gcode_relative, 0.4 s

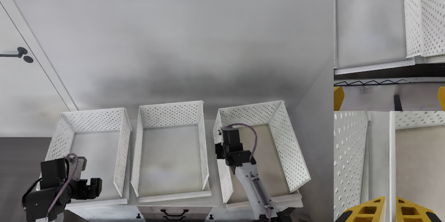R 480 -221 218, 59 0 -81, 4 -100 3, 6. L 271 319 354, 47 -2 -88, -2 -100 1, 94. Camera 18 -5 1155, 58 3 -82, 2 -100 -3

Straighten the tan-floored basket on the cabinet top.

T1 G91 G1 X7.6 Y-2.1 Z19.5 A-0.2 B0.5 C-1.6 S0.0
